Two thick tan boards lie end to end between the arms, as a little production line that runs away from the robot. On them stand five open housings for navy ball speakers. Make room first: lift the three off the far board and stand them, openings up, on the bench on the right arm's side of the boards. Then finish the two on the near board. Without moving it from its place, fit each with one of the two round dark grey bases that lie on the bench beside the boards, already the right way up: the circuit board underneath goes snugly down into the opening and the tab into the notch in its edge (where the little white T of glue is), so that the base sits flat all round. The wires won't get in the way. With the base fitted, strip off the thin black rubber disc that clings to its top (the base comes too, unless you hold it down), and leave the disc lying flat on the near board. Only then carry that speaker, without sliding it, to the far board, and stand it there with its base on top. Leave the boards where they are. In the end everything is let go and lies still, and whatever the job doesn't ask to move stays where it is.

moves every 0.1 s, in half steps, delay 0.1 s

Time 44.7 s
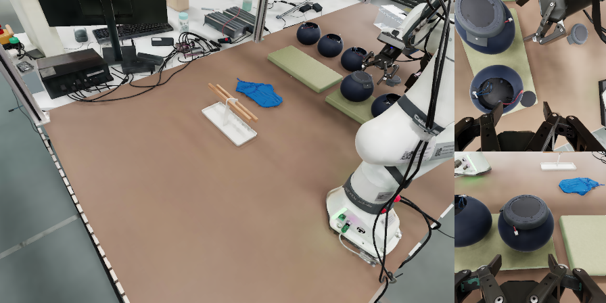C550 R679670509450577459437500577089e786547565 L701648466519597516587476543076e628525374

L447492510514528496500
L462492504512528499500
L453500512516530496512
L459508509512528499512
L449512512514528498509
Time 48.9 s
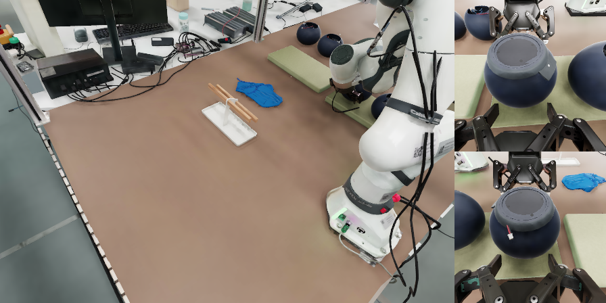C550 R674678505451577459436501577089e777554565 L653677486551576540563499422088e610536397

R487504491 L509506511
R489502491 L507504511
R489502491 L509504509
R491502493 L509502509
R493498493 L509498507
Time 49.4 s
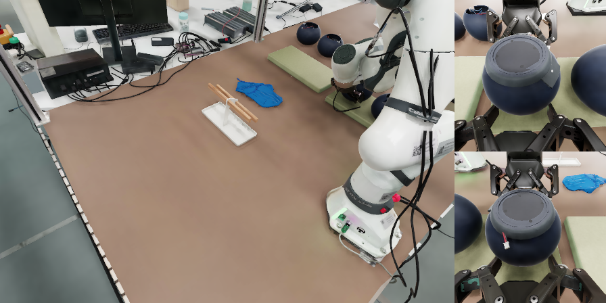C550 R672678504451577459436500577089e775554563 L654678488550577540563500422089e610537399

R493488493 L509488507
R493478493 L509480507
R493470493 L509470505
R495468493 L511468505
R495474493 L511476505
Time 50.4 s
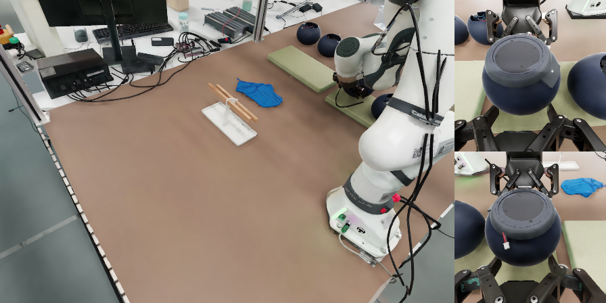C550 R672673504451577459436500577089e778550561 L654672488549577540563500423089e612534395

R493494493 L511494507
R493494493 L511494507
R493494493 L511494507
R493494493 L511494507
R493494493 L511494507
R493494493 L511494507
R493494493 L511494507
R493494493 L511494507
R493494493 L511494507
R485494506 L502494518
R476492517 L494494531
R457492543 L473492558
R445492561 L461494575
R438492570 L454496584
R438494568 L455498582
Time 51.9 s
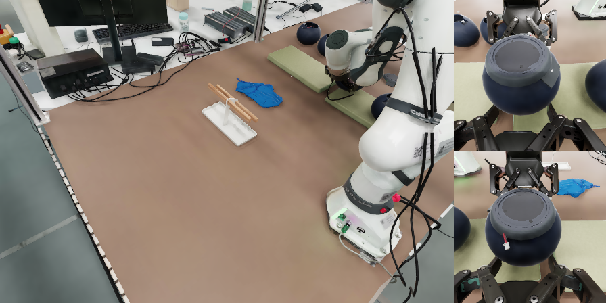C550 R664672515451577460437500578089e778551563 L646671499550577541563500423089e609537398

R437496566 L455498580
R438498568 L455498580
R438500568 L455500580
R438500568 L455502582
R438500568 L453502582
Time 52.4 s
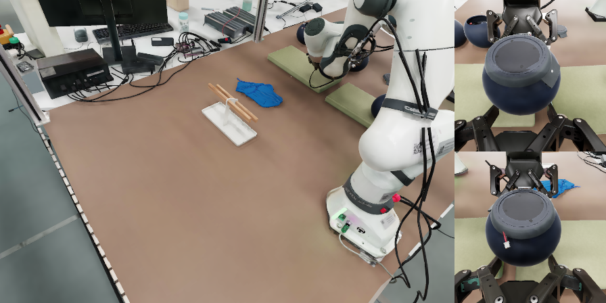C550 R649671535451577459437500577089e776556566 L632670519550576541563500423089e603544406

R436502568 L453502582
R436504568 L453504582
R436504568 L453504582
R438506568 L455506582
R438506568 L455506582
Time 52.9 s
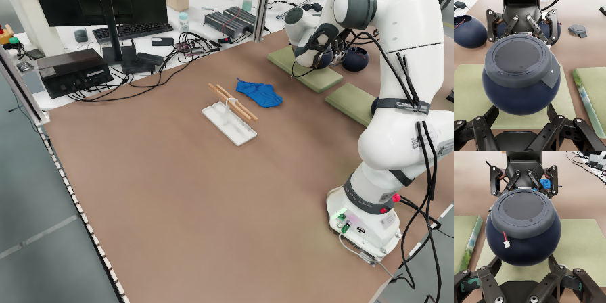C550 R635672555450577459437500577089e770567568 L617671539550576541563500423089e599557416

R438512568 L455512582
R436514568 L453514582
R444518557 L462518571
R453518546 L471518562
R471518524 L488518538
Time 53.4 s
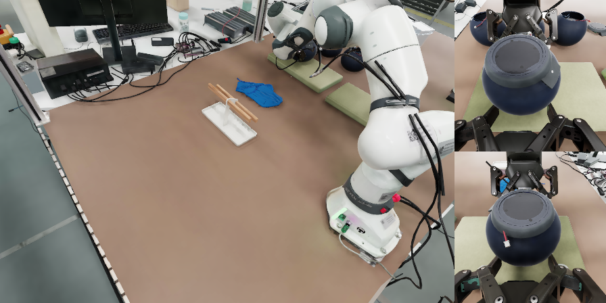C550 R622675573451577459437501577089e762582568 L604674557550576540563499423089e596574424

R483516506 L500516520
R491514493 L509514507
R491512493 L509512507
R491510493 L509508507
R493508491 L509508505
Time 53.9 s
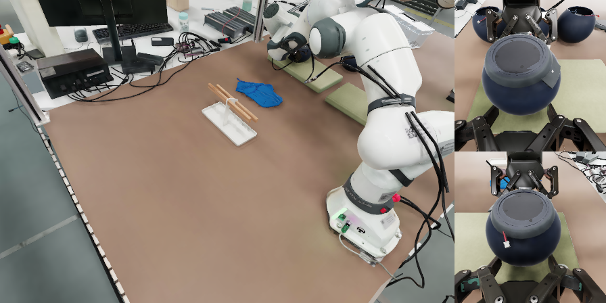C550 R620678576451577459436501577089e759588567 L602678560550577540563499422089e595581427

R502504498 L502506498
R508502503 L495504493
R518500512 L484502484
R526498519 L476496481
R522500514 L482498484
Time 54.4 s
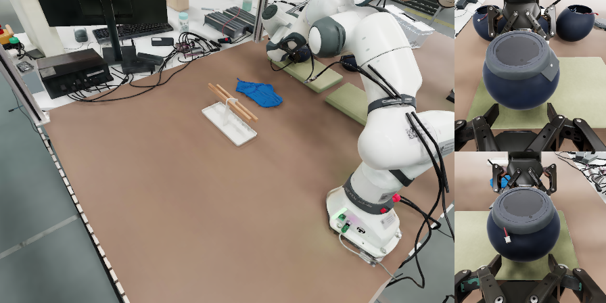C550 R622678578451577459436500577089e760587568 L599678558550576540563499422089e594580426

R513502507 L493502489
R502504500 L500504496
hold
R502504500
L502504500
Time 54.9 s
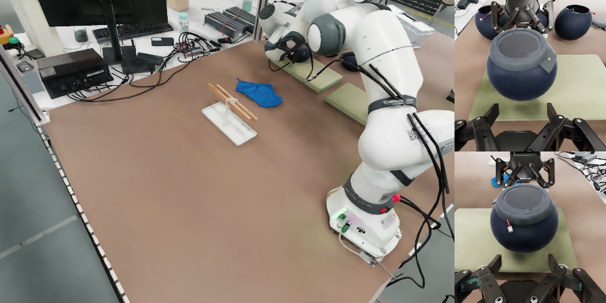C550 R624678580451576459436501577089e762586570 L597677557551576540563499422089e593578425

L502504500
hold
hold
hold
R510484497497506494500 L502488486
R517468494495512491500 L507476471500502500500
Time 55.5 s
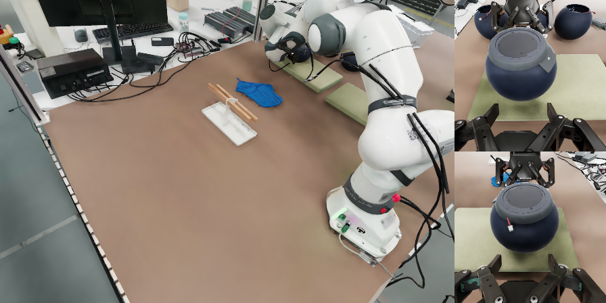C550 R624678580451577459437501578089e763583570 L598677556550576540563499422089e593576424

R541436489491526479500 L517448438502506498500
R561420485489536471500 L522432415502508498500
R586426476490538469488 L526428398502508498500
R597446470490540469488 L530432398500508496500
R609474469490542469490 L534442397502508496460
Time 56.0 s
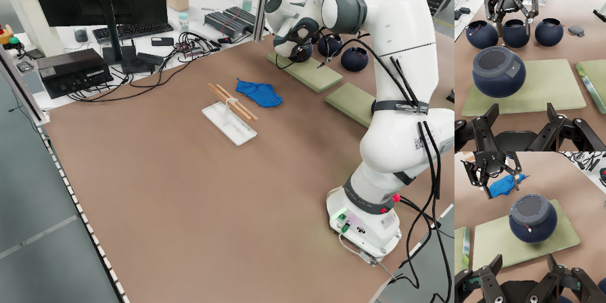C550 R639661576458584465464520591082e771561564 L603662538554575538558499419089e593555412

R611478467490542471500 L534444395502510496460
R617486466493542473500 L538444393502508496460
R617494468495544474500 L538442395502508496460
R617504466497546474500 L542448394502508498460
R615508464497544474500 L544450394502510496460
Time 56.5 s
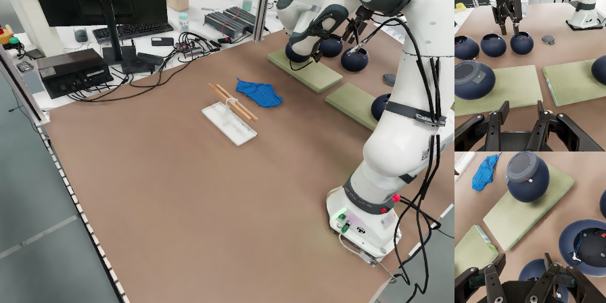C550 R670657568469591473511531594077e785537549 L612647511559573534551499414051e599535392

R613512464497544476500 L548452396502508496460
R613514466497546478500 L548454396502508496463
R613520466501548478500 L554460397502508498473
R613522464501546478500 L558464398502508496482
R609528465504546479500 L563474402503508496492
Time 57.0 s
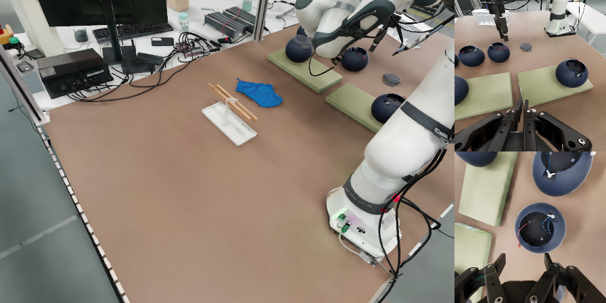C550 R701662559481596482557526578077e797526531 L626636484564570530544499410004e614523369

R609532469504548479500 L569478401503508496500
R603542470506546481500 L580492410502508496500
R597548470506546481500 L585500419502508496500
R582554476506544485500 L591522437503508496500
R570552480507538487500 L593534449503508496500
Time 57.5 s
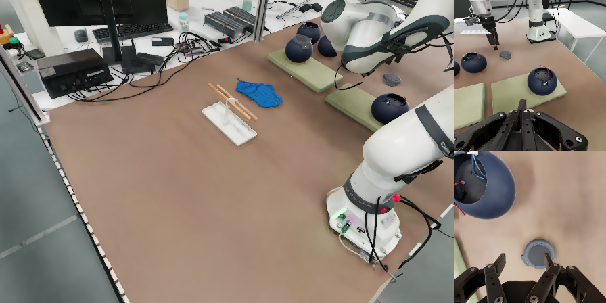C550 R729672551493599491589510545077e805522520 L646633461569567526536499407000e628522350

R539532487505522491500 L593552473502506496500
R515516494503508496500 L590560491502506496500
R496502500 L565552502502506498500
L541534505
R496500498 L517508506
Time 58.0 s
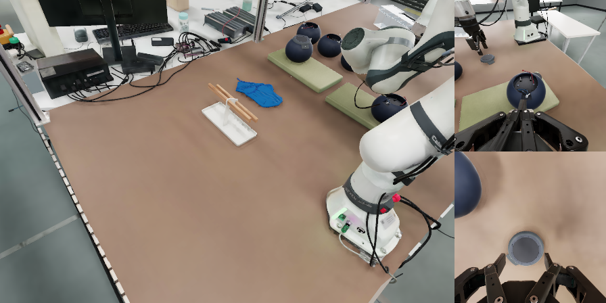C550 R738678549497600495595504532077e804522520 L667646455573565523530499405000e628522353

R496500498 L510502501
hold
hold
hold
hold
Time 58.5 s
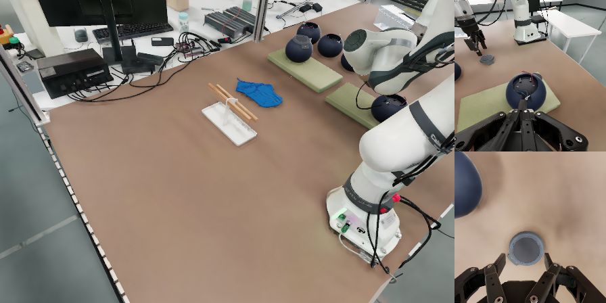C550 R737678549497600495595504532077e804523520 L669647455572565523530500405000e628522355

hold
R500506500
R500512498
R500524498
R502530496
R502524498
R502518500
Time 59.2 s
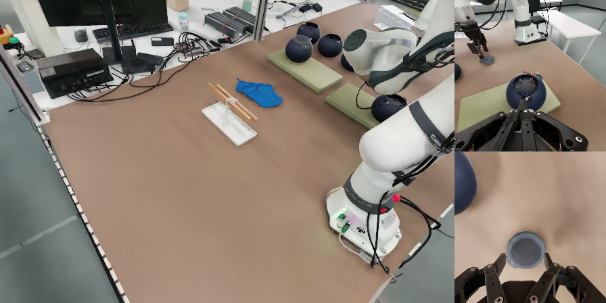C550 R737683548497600495595504532077e801524525 L669647455573565523530500405000e628522355

R500514502
R502516500
R500512500
R500510500
R498512498
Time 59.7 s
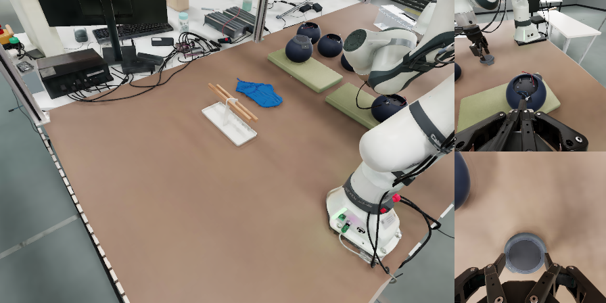C550 R737687548497600495595504532077e798525530 L669647455573565523530500405000e628522355

R500512498
R500508500
R500504502
hold
hold
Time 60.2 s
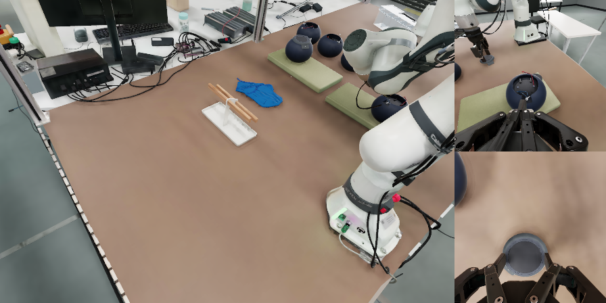C550 R737689548497600495595504532077e796526532 L669647455573565523530500405000e628522355

hold
hold
R500500500500500502472
R500500500500500502472
R502500498500500500475
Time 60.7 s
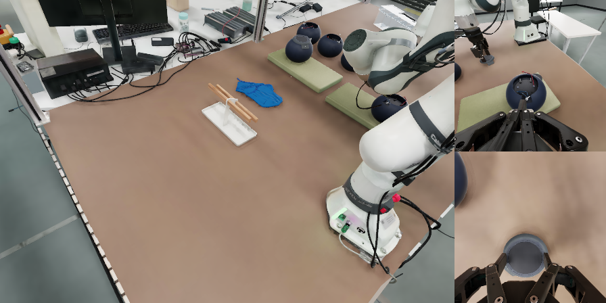C550 R737689548497600495595505532069e796526533 L669647455573565523530500405000e628522355

R502498496498500500485e502498496
R502502500498500500487
R502498502500500500487
R502500502500500500487
hold
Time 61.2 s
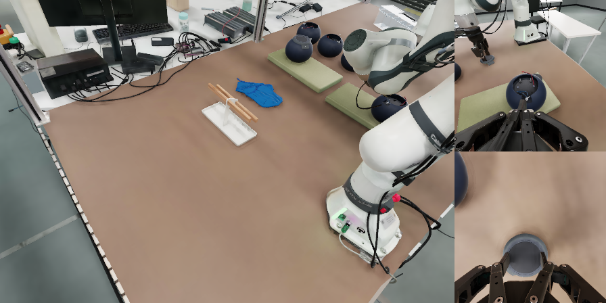C550 R737688548496600495595505532063e797526531 L669647455573565523530500405000e628522355

R502494502
R500490500
R497474492
R494462485502502498490
R481444462502508498490
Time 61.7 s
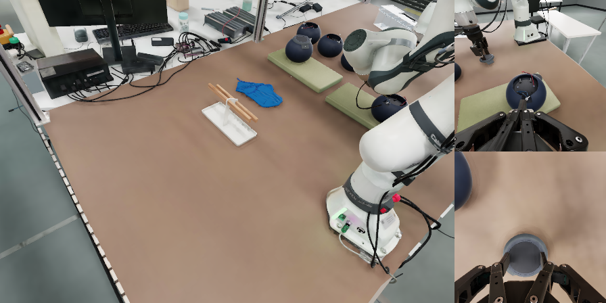C550 R737685547496600495595505531063e799525527 L669647455573565523530500405000e628522355

R469434441500512498490
R459434422500514498490
R456440421500518498490
R454452419500520498490
R452454415500520498490
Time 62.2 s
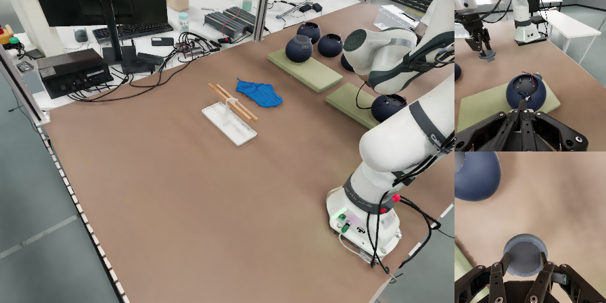C550 R727669530497600496598503519063e810522509 L669647455573565523530500405000e628522355

R452456415502522498490
R454458415502522498490
R454460415502520498490
R450462415502520498490
R449464413502520498490
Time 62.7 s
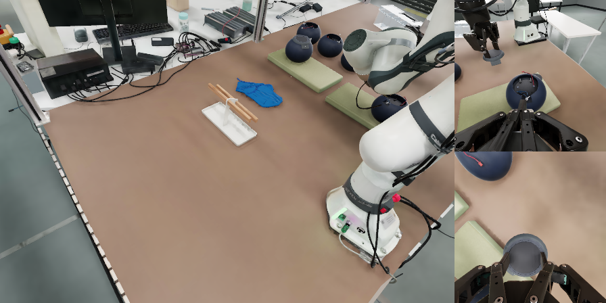C550 R714658507498600498600502499063e812522503 L669647455573565523530500405000e628522355

R449468413502520498490
R448470416502520498490
R447470412502522498490
R445476412502520498490
R445480414502518498490
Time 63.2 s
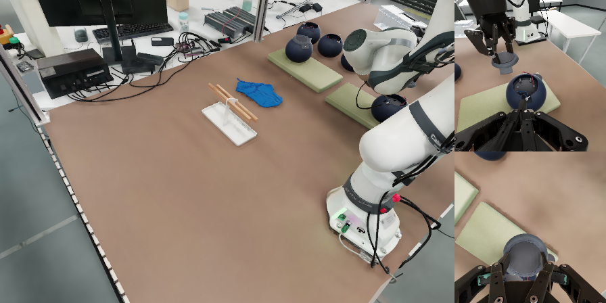C550 R701650483498600499598501480063e802524509 L669647455573565523530500405000e628522355

R446494416502518498490
R450502419502516498490
R465504440502510500490
R473500463502506500490
R486500488
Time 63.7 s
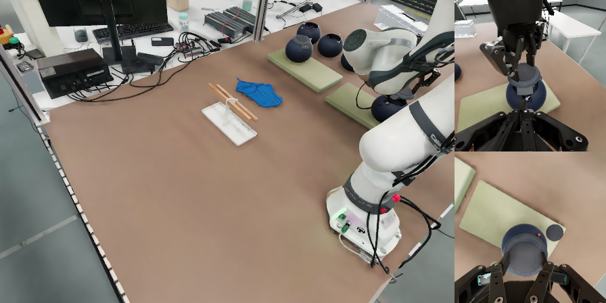C550 R690649463500600500594500467063e782531523 L669647455573565523530500405000e628522355

R495502495e495502491
Re505496489
hold
hold
hold
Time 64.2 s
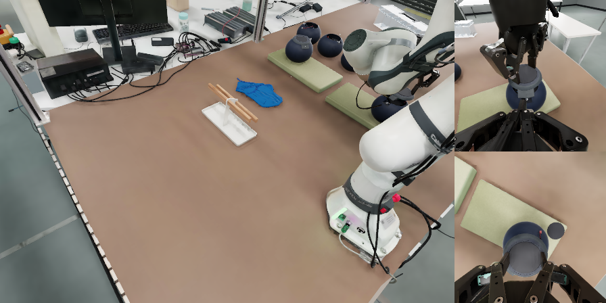C550 R689649462500600501594500466063e780532522 L669647455573565523530500405000e628522355

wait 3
R500504498
R500508498
R498516498 L504502502503500494500
R496520500 L506504503505500489500
R496522500 L509510505506500485500
R498522500 L513510505506500485500
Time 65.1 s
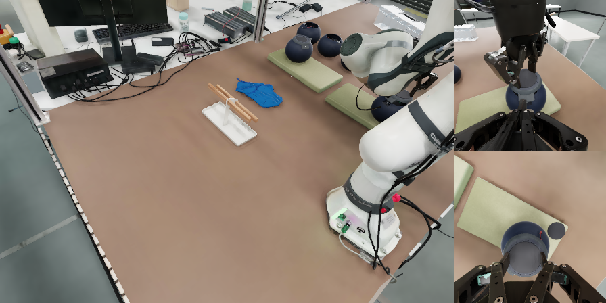C550 R688652462500600500594500466063e779533522 L670647456576560524530500405000e626522358

R498512500e499500488 L509504505503500490500
R498510500e500498486 L506504503503500492500
R500510498 L511502505505500489500
R502510500 L508506503505500489500
R498512500 L506508503505500489500
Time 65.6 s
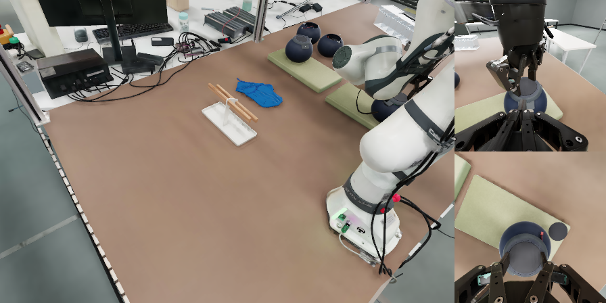C550 R688656462500600500594500466063e777534521 L672649456582551525530500405000e623522365

R496510500 L509504505505498487500
R498508498 L508506503505498489500
R496506500 L506504503503500494500
R496508500 L506500503503500494500
R498508500e499500488 L502500504
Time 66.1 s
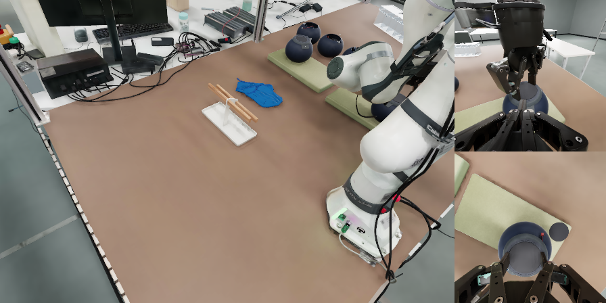C550 R688657462500600500594500466063e776534521 L674650457586543527530500405000e619523371

R498508500e499500488 L498502502
R498508500
R498508500
R498508500
R498508500
R498508500
R498508500
R498508500
R498508500
R498508500
R498508500
R498508500
R500508500 L506504501
R500508500 L512508503
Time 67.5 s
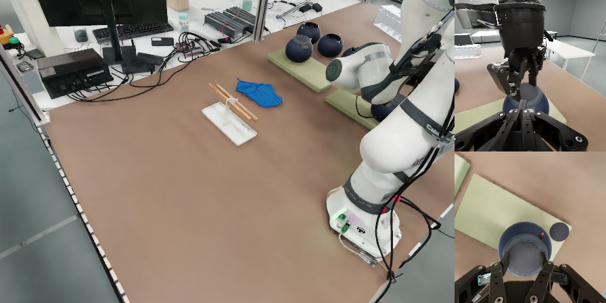C550 R688657462500600501594500466063e777534520 L675650457587542528530500405000e619524372

R500508500 L519518506
R500508500 L521522510
R500508500 L515520508
R500508500 L507516505
R500508500 L500512502
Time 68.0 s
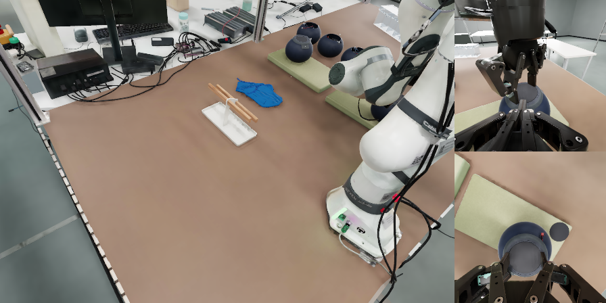C550 R688657462500600501594500466063e777534520 L679654458587542527530500405000e617525377

R500508500 L500510502
R500506500503500508490e514490482 L500506504
R500502500504500516490e525484475 L500506504
R500500500507500521490 L500506504
R500500500507500521490 L500506504
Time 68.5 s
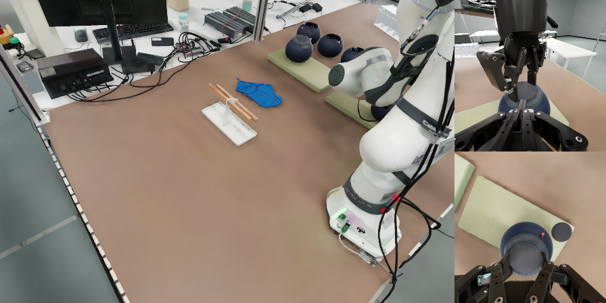C550 R688656462493600503594508466063e780532517 L679655458587542528530500405000e617525378

R502500500509500521490 L500506504
R502500500509500523490 L500506504
R504494500506500515490 L500506504
R504490500503500508490 L500506504
R508482501 L498506502
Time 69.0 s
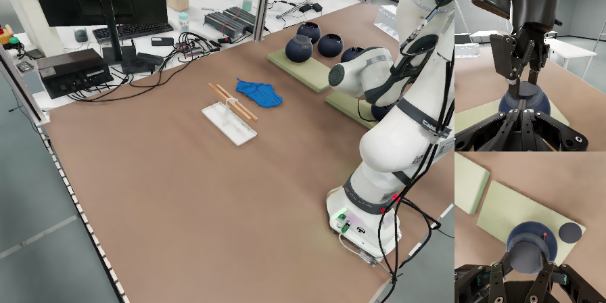C550 R688655462476597509591525467063e788528513 L679655458587542528530500405000e617526378

R512478503e534486482 L498504500
R513480505e534488482 L498504498
R510484503 L500504498
R504494502
R504494503
